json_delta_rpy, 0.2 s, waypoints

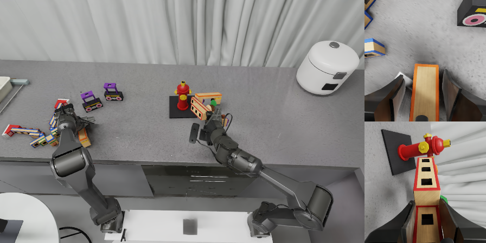R 327 -83 191, 88 16 -45, 47 -10 88, 31. L 368 503 19, 36 23 -90, 50 -86 -2, 53. Camera -145 11 870, 55 1 -83, 3 -100 0

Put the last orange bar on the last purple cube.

{"right": {"position": {"x": 0.0, "y": 0.0, "z": 0.1}, "rotation": {"roll": 0.0, "pitch": -0.1, "yaw": 0.0}, "grip": 0.00}, "left": {"position": {"x": 3.4, "y": 0.6, "z": 2.2}, "rotation": {"roll": 0.5, "pitch": -0.7, "yaw": -0.1}, "grip": 0.54}}
